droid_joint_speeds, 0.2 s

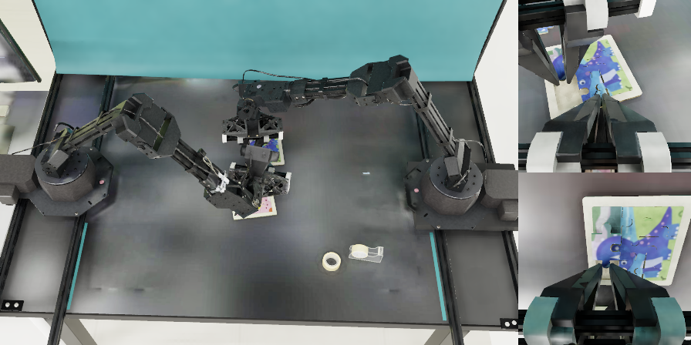R joints -15 37 -12 0 64 69, 124 18 27, 0 1 -100, 11 -99 -1, 6. L joints -13 46 4 -107 -72 42, 86 -17 16, 89 -19 -42, -19 -98 3, 0. Camera -773 -23 1254, 56 1 -83, 3 -100 0

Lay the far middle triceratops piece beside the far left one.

[-0.01, 0.00, 0.01, 0.00, 0.00, -0.01, 1.00, 0.00, -0.01, 0.02, 0.01, 0.01, 0.03, 1.00]
